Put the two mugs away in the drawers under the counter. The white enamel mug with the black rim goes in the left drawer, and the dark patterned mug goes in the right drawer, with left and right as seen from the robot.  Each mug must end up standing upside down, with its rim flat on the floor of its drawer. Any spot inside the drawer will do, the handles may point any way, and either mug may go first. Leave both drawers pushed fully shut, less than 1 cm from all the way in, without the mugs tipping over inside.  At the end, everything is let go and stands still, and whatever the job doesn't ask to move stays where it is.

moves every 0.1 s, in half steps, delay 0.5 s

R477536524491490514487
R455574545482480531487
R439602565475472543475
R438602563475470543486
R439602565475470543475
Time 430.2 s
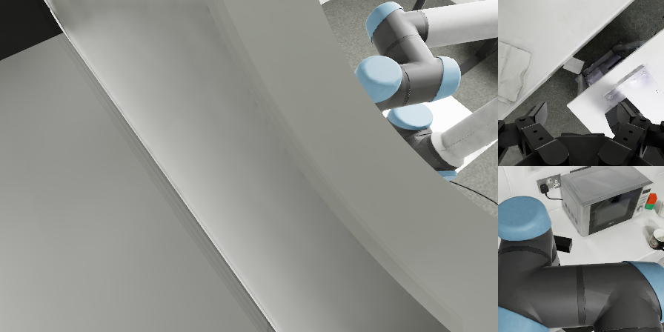C563 R556683347500600500507500600085

R438604563475470543487
R441602564475472543475
R440602563474472541486
R441602564474472541475
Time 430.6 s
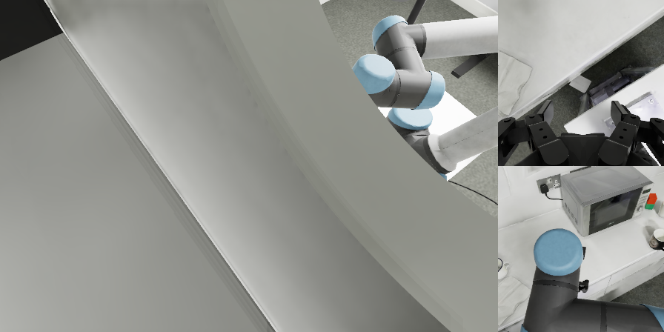C563 R546697356480597485491513599058

R440604563474472541486
R442604562475472543475
R444602560474472541486
R446600559474472541482
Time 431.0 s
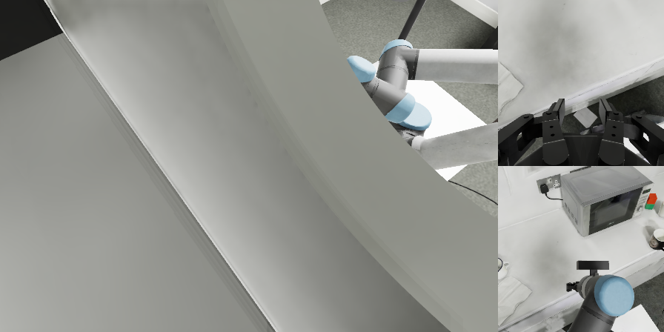C563 R535715368460585465468523592031

R446600559474472539494
R446598559474474539500
R446596559474474539500
R448594559474474541500
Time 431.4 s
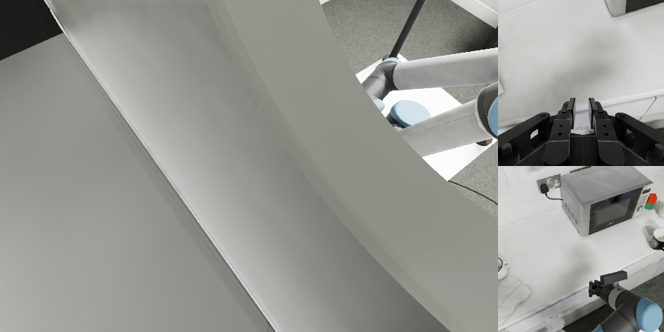C563 R524733379448566445446524581006

R448592559476474540500
R447592557476474540499
R447592557476474538499
R467560536485482524499
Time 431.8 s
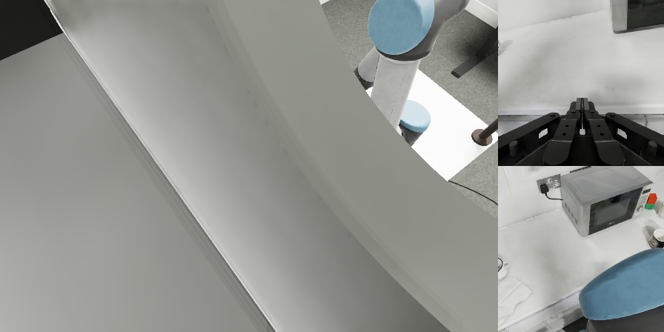C563 R514750390446542427428521566001

R489528513492492510499
R505500495
R503500495
hold
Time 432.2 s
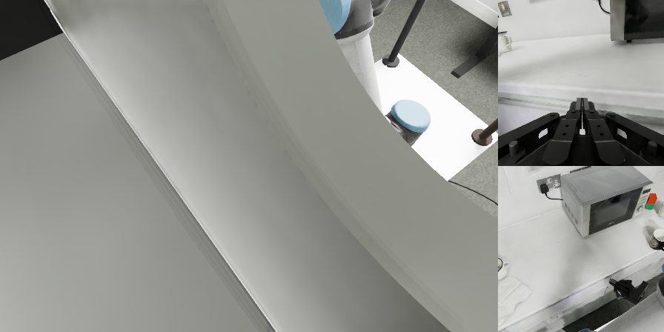C563 R504766401452517414414510550001

hold
hold
hold
hold
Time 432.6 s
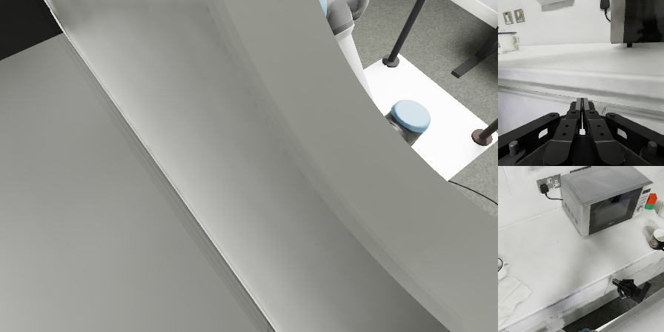C563 R502770403454512412412507547001

R497502497508510500499
R496504493516520498499
R494504491520528498499
R494504493518528498499
R492504493512528499499
R492504493510528500499
R490504492504528499499
R490506490502528500499
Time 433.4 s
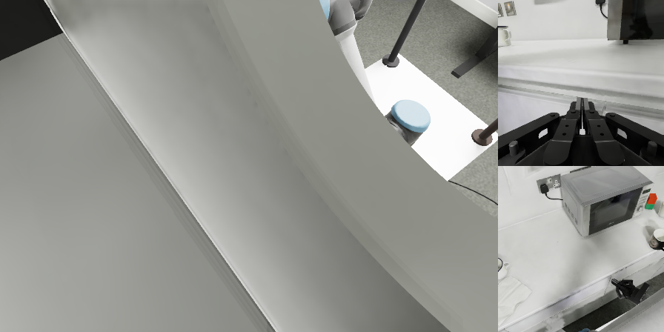C563 R502771401446519418417504556001

R491506488498526500499
R491508488498526500499
R486506485498518498499
R481506480498510498499
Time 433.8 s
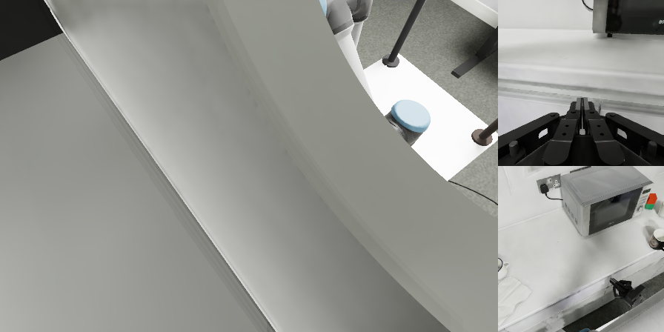C563 R500771400433525430428499569001

R482506482
R487506487
R492506493
R497508495
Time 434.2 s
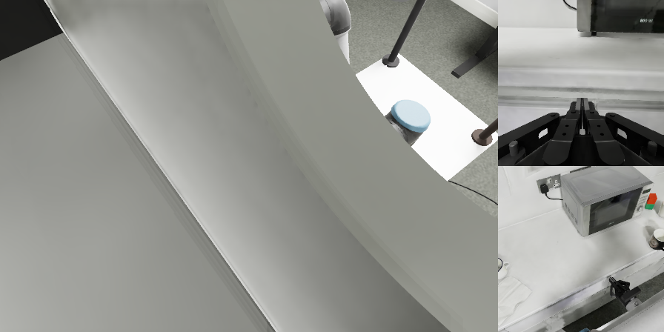C563 R498772399423524441439499579001

R500508498
R500508500
R500506500
R500504500
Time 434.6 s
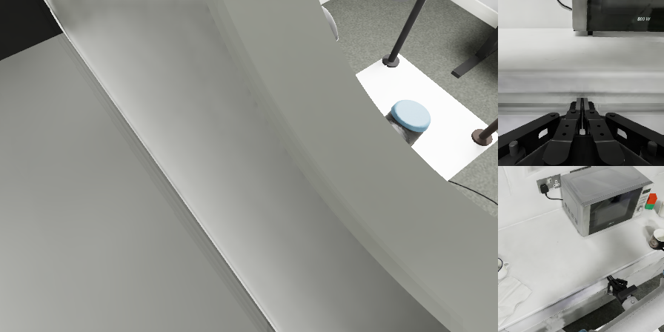C563 R496773396422524442440500580001

R502504502
R507504505
R515504511
R522502518
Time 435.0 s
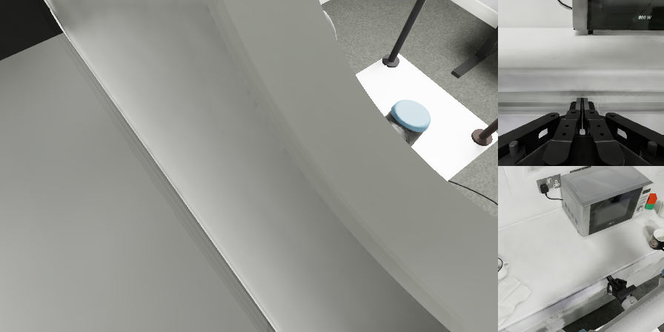C563 R496774396423524442440500580001

R530504524
R535504527
R535502527
R532502526
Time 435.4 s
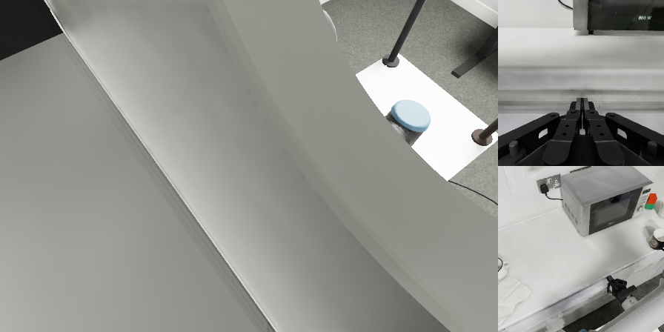C563 R497774396422524441440500580001

R518496518
R507490511
R474492514
R449496520
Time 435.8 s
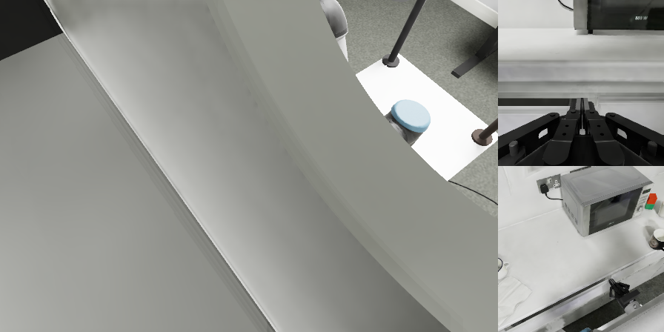C563 R502774400422523441440500580001

R430498526
R430498524
R446500508
R463504492
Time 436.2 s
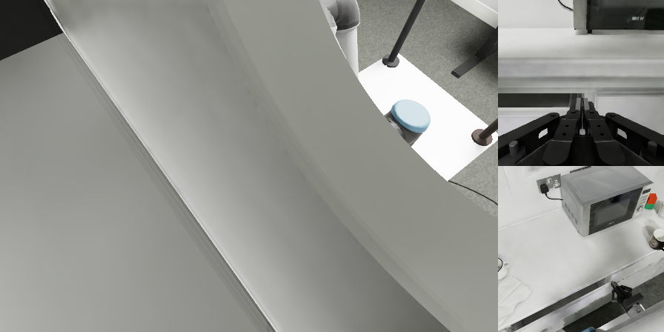C563 R504773403422524442440500580001

R480504484
R485506487
R492506493
R497510497
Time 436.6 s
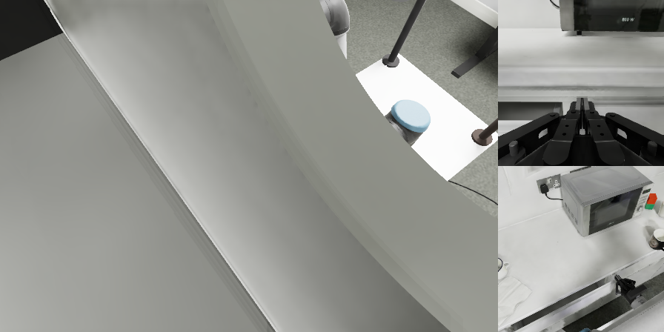C563 R491772407422524442440500580001

R500508500
R500510500
R500506500
R500504500
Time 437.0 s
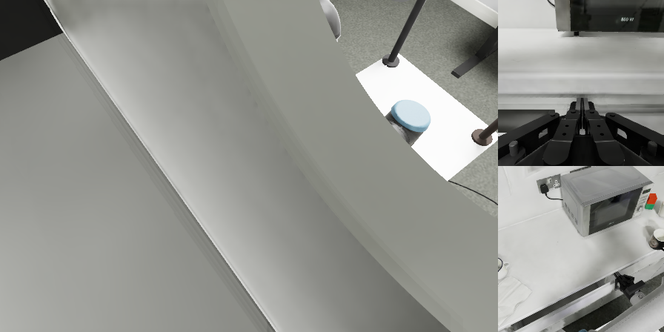C563 R489773405422524442440500580001

R503502503
R505502505
R515502511
R522502518
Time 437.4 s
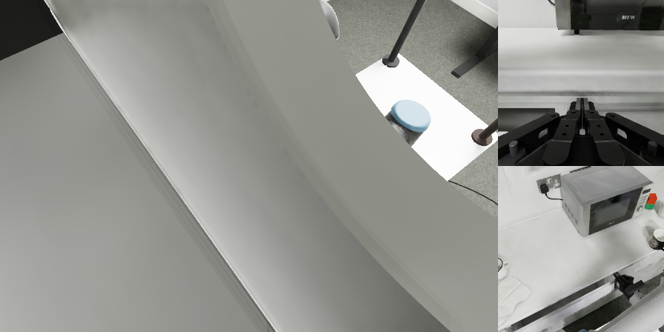C563 R489774405423524441440500580001

R532502524
R535502527
R535502527
R532502526
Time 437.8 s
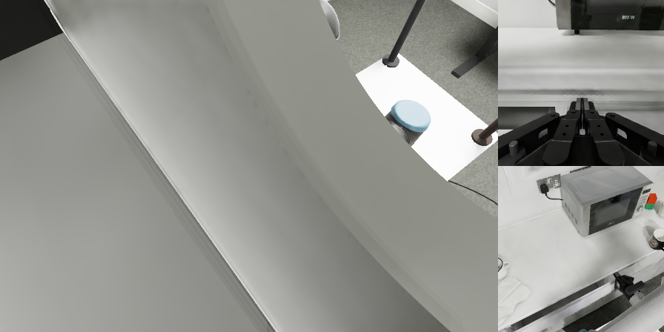C563 R489774405423524441440500580001

R520496516
R510488508
R500488490515500482514
R498492480525500466507
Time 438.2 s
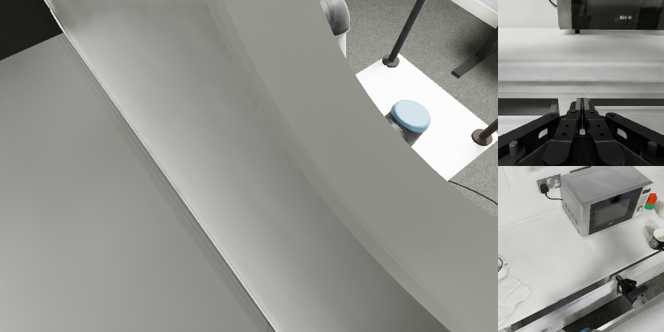C563 R495774409422523441440500580001

R494498473535500453515
R494496475535500455500
R494496473535500455517
R496494472535500455510
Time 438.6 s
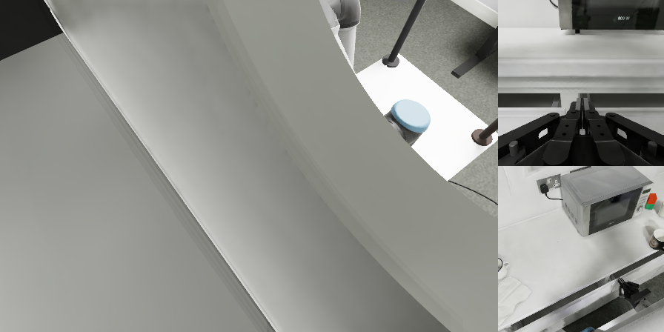C563 R498773411423526442440500580002

R496494480522500470508
R496494493512500489500
R498496500
hold
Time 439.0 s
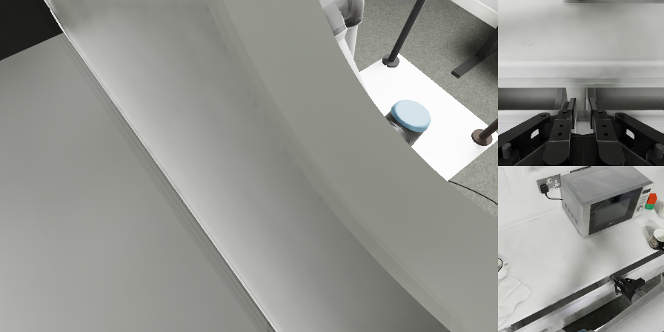C563 R497773406435558451440501580018

hold
hold
hold
R496506499
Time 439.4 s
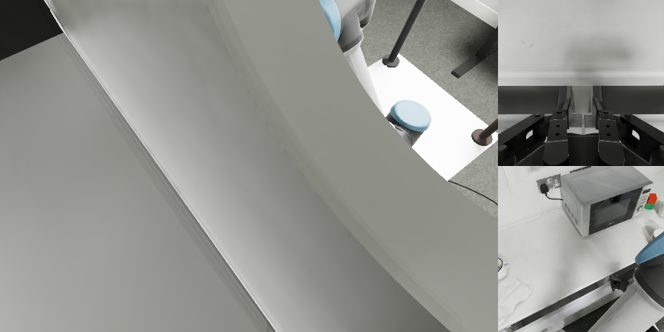C563 R496772404444571458440500580026

R493514495
R490520492
R490522492
R495516497
R502510502500498498500
R507504505502498498500
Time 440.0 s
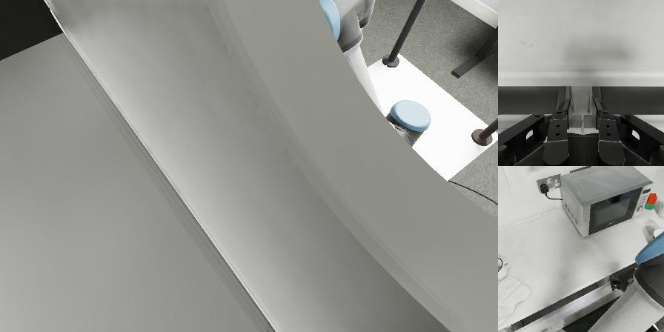C563 R496773403443571458440500580026

R507502505
R508502507502502498500
R508502508
R513502511503502495500
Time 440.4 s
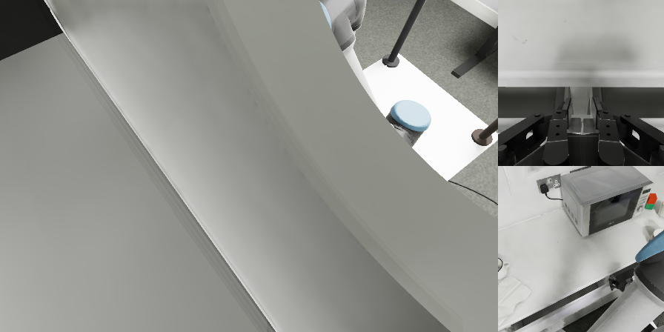C563 R495776402444571457440500580026

R518502515505500495500
R525502521507500492500
R530502524506500490500
R538504531508500488500
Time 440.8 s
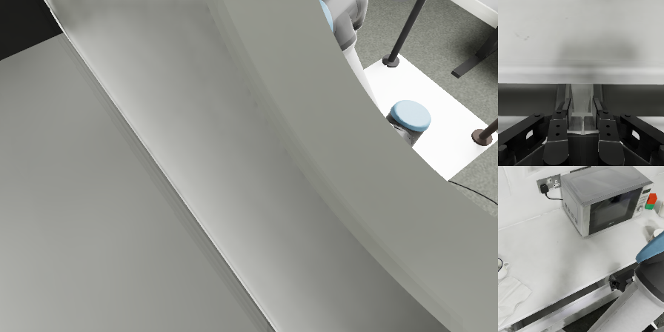C563 R496776403444571458440500580026

R542504534510500488500
R550504540511502485500
R555504545513502483500
R560504548514502480500
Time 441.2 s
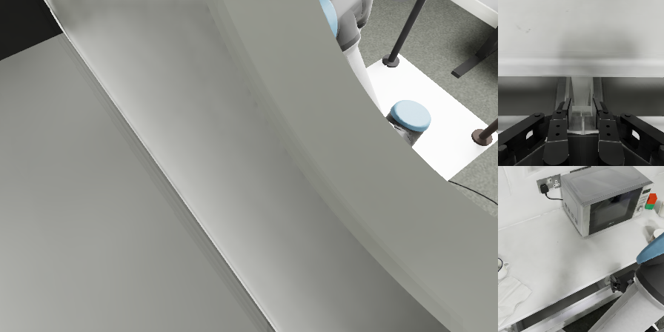C563 R499776405447575459439500579026

R562504550515500482500
R558502547513500483500
R552502542511500485500
R540502532510500488500
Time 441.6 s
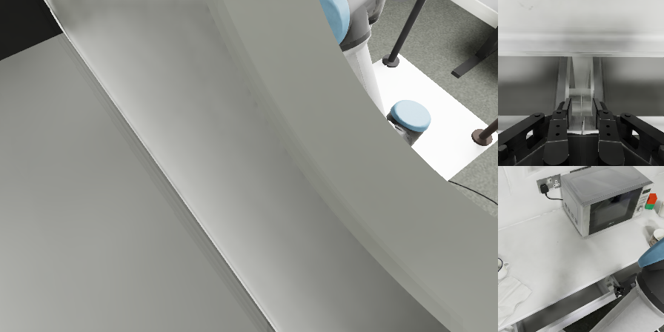C563 R507776411453581464440500580026

R535502527508500490500
R522502518505500493500
R518500515503502495500
R508502508
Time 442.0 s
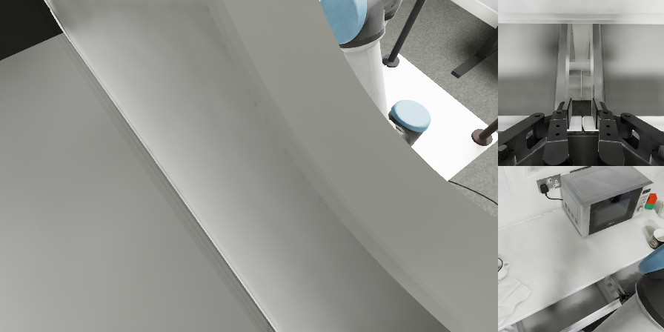C563 R517776419462588470439501579026

R505500505
R503500503
R503500503
R503502503
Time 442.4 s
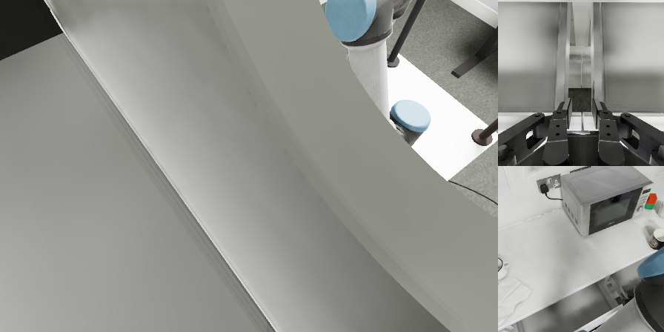C563 R521776422466590473439500579026

hold
hold
hold
hold
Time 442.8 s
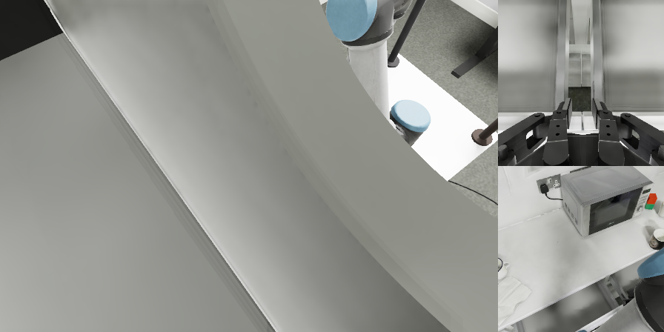C563 R521776422466590474440500580026

R500464500
R498426498
R499398459496486501507
R503402421488472503507
R504406388482460504509
R503406387482460504500
R501408383482458504505
R498410382480456504500
R495418376479454505506
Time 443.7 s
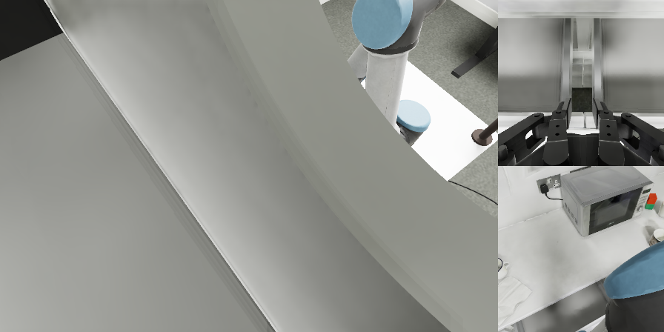C563 R522762416468590469434503575033

R494424372479452507500
R491434369479448507507
R490440365477446505500
R488454361474446504507
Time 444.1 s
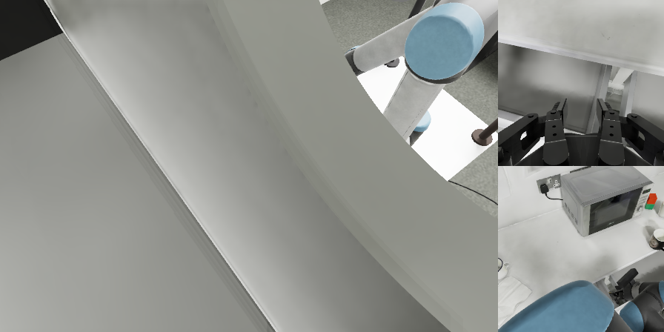C563 R523746396477584451417509555039

R489466357474446504500
R484484356474446502500
R484492354474446502500
R480500355473450500500
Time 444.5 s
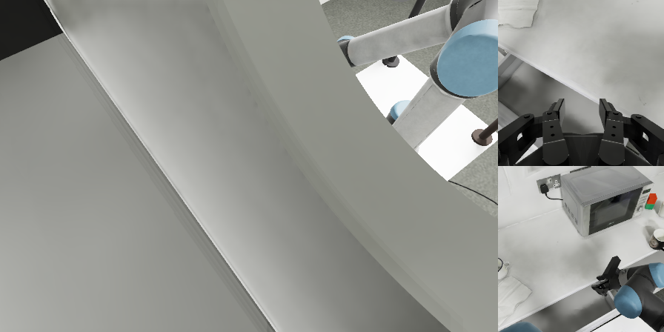C563 R522734373493576436404512526046

R478500355473452500500
R474504356475456497500
R474504354475458497500
R472508357474462495500
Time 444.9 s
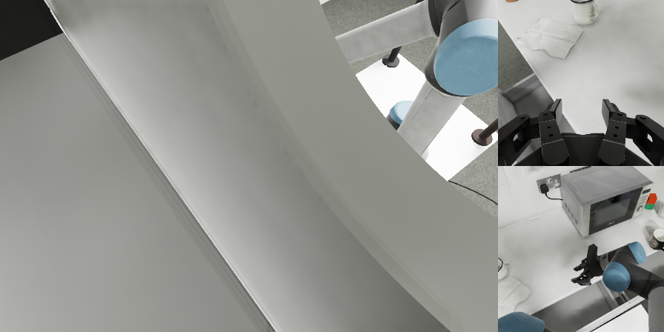C563 R519730348515565425401513491050

R470510357474466495500
R466514358476470495500
R467516360478472495500
R466520366480476494500
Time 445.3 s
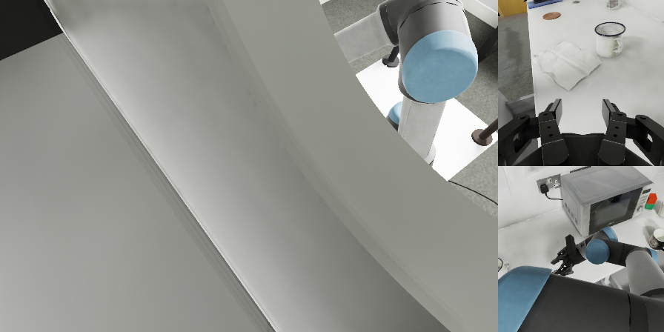C563 R515730323537553424408509462050

R468522374482478494500
R469524388485484495500
R471524398485486495500
R484516438491492496500
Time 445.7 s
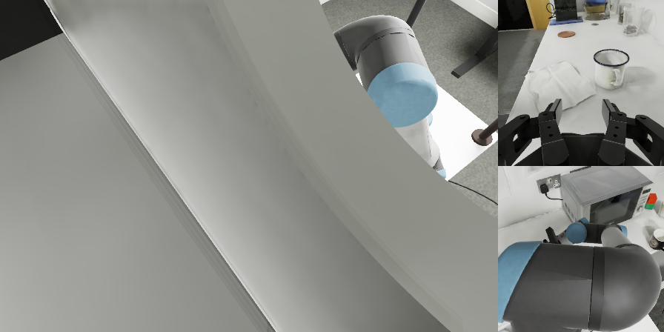C563 R509732298553540426418505443050

R495510470496496499500
R503504495
R501502496
R501498496
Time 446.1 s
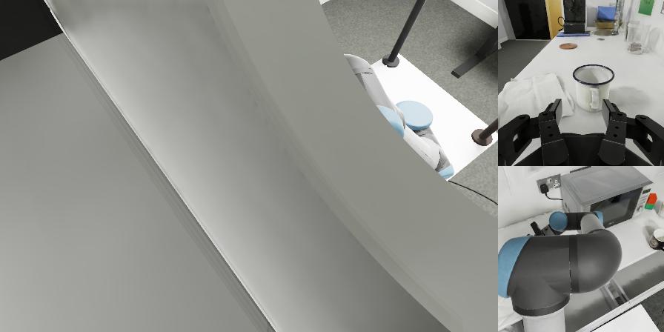C563 R503735278563531429425501434050

R502500498
hold
hold
hold
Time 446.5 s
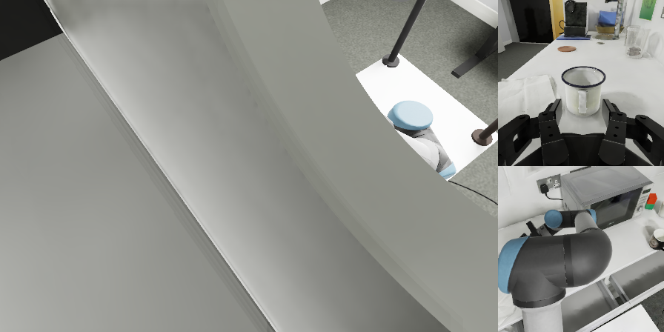C563 R502736274564530429426500433050

R511522487497502497500
R521544477492504492500
R529560467490506490500
R529560467490506490500
R535548464495502495500
R537538463
R532522468500500498483
R523514476500502498483
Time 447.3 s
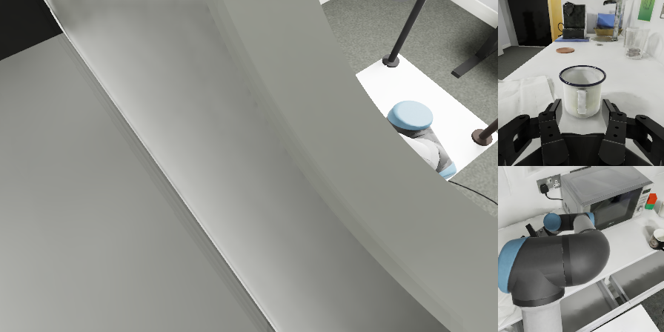C563 R505742271564524427425500434050

R512506489500500498460
R507504496500500500467
R502502500500500500470
R502502500500500500485
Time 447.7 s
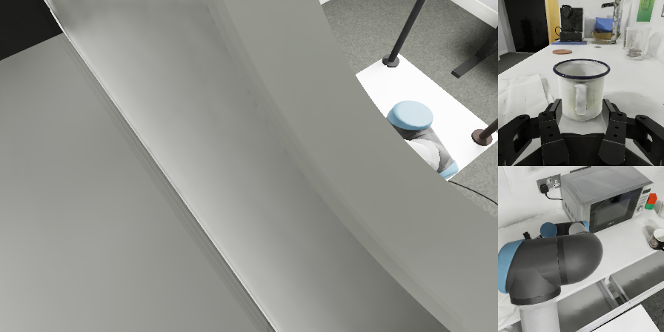C563 R511748264563521426424500435047

R500502500500500500487
R500502502500500500487
R500502500502500500487
R500500500
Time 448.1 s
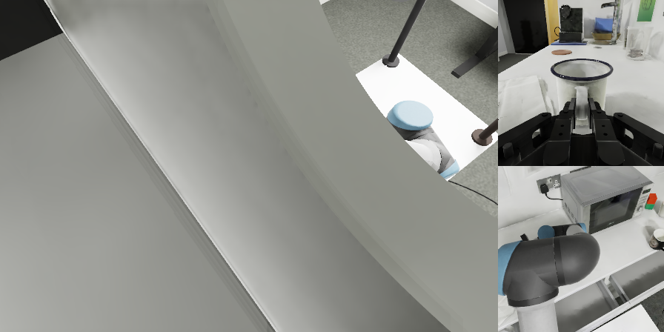C563 R512749263563521425423500436013

hold
hold
hold
R500482502502500498490
